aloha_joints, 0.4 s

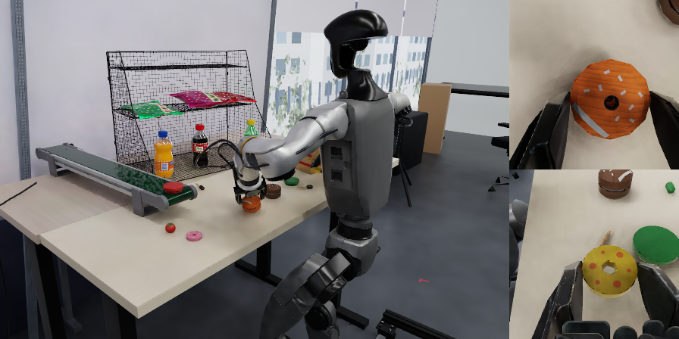R joints 0 -86 43 -4 48 -37 50, 168 -147 55, 15 87 -47, 98 -17 0, 37. L joints 2 77 -8 -35 -73 49 -10, 203 151 35, 33 -48 -81, -65 -74 17, 51. Camera -401 902 443, 59 -75 -32, -78 -62 1
[0.038, 1.351, -0.144, -0.604, -1.268, 0.860, -0.171, 0.63, -0.003, -1.507, 0.744, -0.063, 0.845, -0.640, 0.873, 0.46]

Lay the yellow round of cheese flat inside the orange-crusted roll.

[0.241, 1.263, -0.069, -0.319, -1.109, 0.480, -0.685, 0.13, -0.104, -1.207, 0.798, -0.242, 0.771, -0.508, 0.628, 0.00]
